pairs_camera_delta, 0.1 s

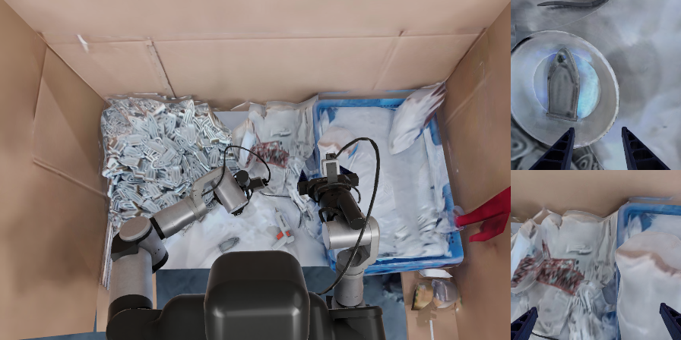R 192 -2 1148, -13 -58 81, 99 -16 5, 103. L -75 104 1343, 6 18 98, 36 91 -19, 42. Camera 1369, -1 -34 -94

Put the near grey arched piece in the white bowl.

L: position x=-3 y=+25 z=-7 rotation rx=-1.8 ry=-1.2 rz=-1.8 grip=-1
